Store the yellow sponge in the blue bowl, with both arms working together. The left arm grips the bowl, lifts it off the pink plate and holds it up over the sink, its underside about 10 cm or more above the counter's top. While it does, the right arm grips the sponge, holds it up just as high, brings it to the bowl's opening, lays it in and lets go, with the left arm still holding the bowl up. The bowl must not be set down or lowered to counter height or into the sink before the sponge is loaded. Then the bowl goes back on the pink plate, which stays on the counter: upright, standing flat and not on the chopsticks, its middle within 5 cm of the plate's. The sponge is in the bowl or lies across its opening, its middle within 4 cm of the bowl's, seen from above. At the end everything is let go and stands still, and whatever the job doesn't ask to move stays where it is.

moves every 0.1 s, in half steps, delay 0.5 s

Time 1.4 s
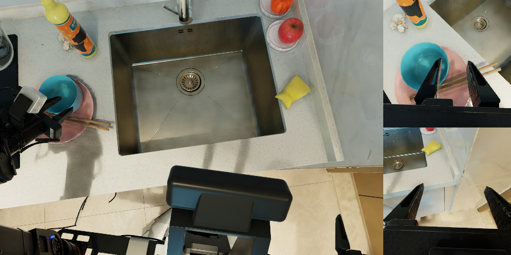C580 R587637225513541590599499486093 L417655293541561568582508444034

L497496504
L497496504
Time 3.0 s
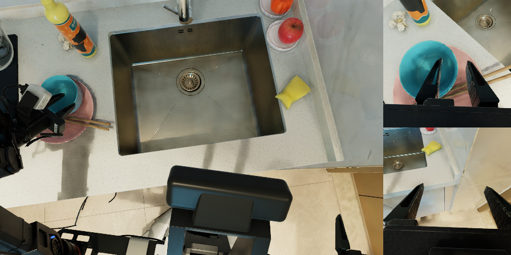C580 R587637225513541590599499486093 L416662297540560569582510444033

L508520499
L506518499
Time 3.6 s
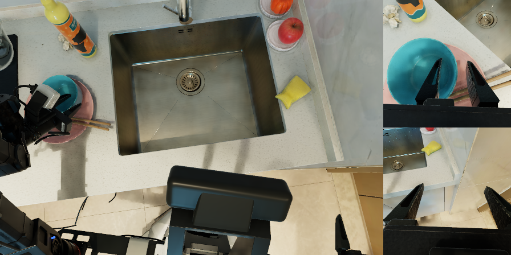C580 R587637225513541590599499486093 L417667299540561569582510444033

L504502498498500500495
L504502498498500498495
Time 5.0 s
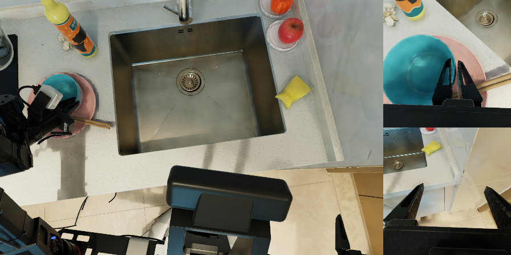C580 R587638225513542590599499487093 L418669299540561568582509443006

R478468612466498515495 L541372517512536502495
R468480615468498514500 L556374509514546502495
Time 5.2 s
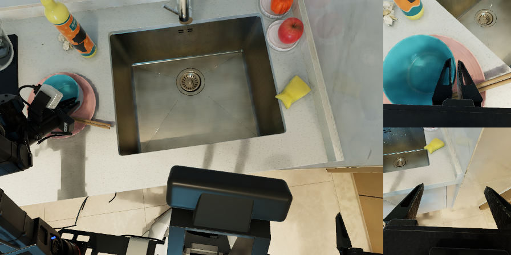C580 R586635228508547588600501491093 L418668299541562567582507444006

R464502614467504512500 L585408499510548503495
R472514614469512510500 L606438494508548501495
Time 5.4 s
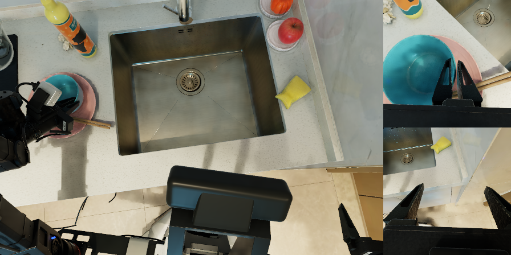C580 R584628235500556583600506496092 L419666299542564564582504442006

R470532611471516506500 L621466486506548499495
R472544609472522504500 L621482486504546499495
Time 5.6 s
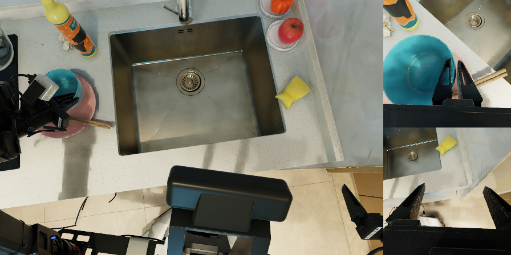C580 R582624245496566575599512495089 L422657299549564560576503435006

R471558601474524501494 L625488484504546499495
R476568596475528497494 L625490486504546499495
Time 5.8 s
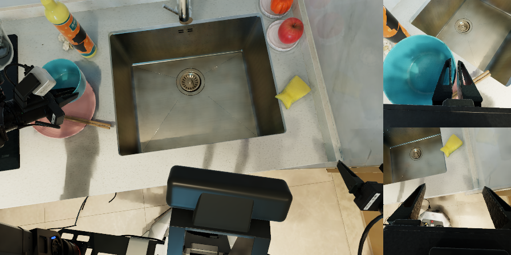C580 R579623256493573567598516493087 L429647299558563553564505423006

R479578587477530495495 L625496486504546498495
R482586581479532495500 L625496486504546498495
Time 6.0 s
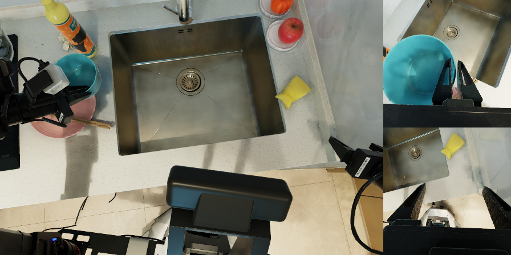C580 R577625267494580560597518485087 L440643297566562543550506414006

R489594570483536490500 L623498486502544498495
R494598565486540488500 L625500486500544498495
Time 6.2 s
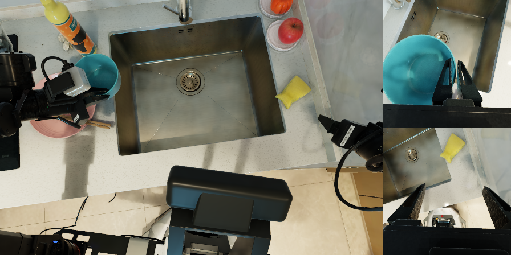C580 R574629277498585552595517475086 L452641295572562533536507407006

R499602553488538487500 L621502486502544500495
R506602546492538485500 L621504486502542500495
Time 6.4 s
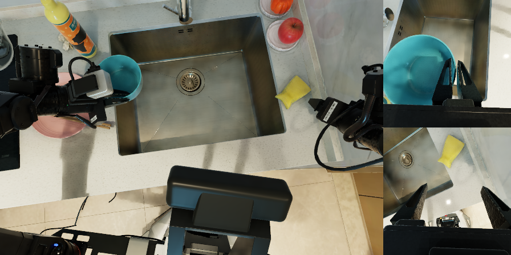C580 R573636286505589544592514463081 L464641293576562521521508403006

R508578531494530487500 L594504492500532498495
R507556521497520490500 L570506497500524498495
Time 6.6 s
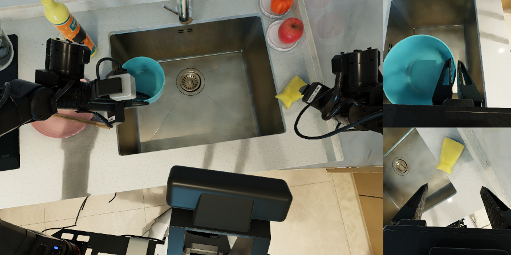C580 R572645293512592537586509450080 L476640290578561509506508400006

R506524511499510496500 L535506504502512500495
R501506506 L515502508
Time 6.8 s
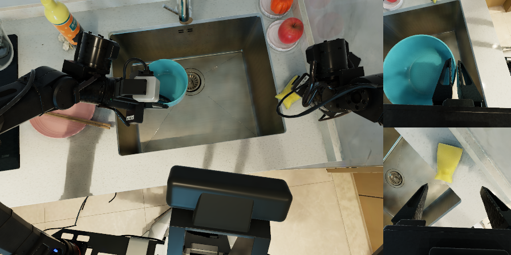C580 R571655299522593531578502437080 L487640288579561497490508401006

L503498508
L503494508
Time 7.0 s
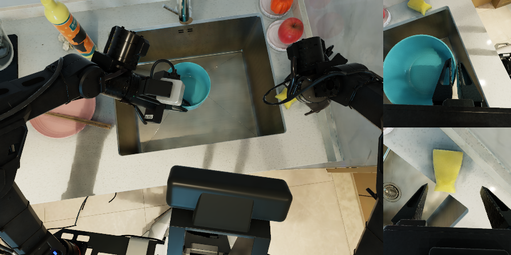C580 R572667304532592523568495426080 L500640286578561484474508404006

L503494508
L503494508
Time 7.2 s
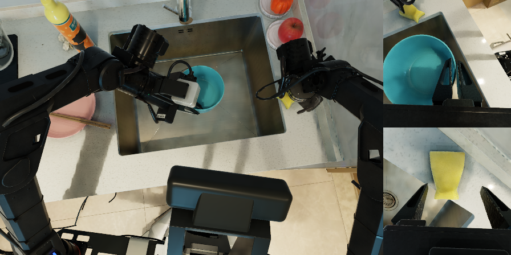C580 R572669304534592522565494424080 L503641285576561480470506405006

L501496504
hold
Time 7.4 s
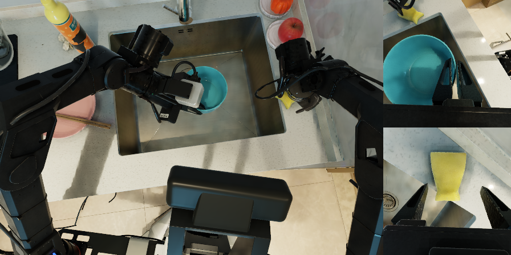C580 R572670305534592522565494424080 L504642285576561479469506405006

hold
R502504504502500498500
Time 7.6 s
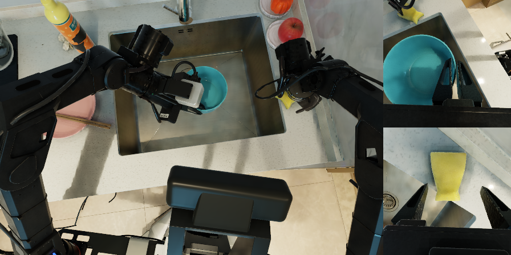C580 R572670305534592522565494424080 L504642285576561480469506405006

R505508507504498498500
R503510508
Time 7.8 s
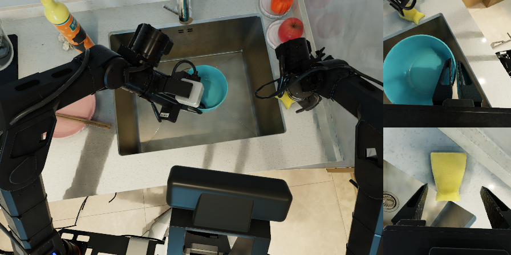C580 R572670305534592522564494424080 L504641286576561480469507405006

R505512505501498496500
R503512506501496496500
R502514504
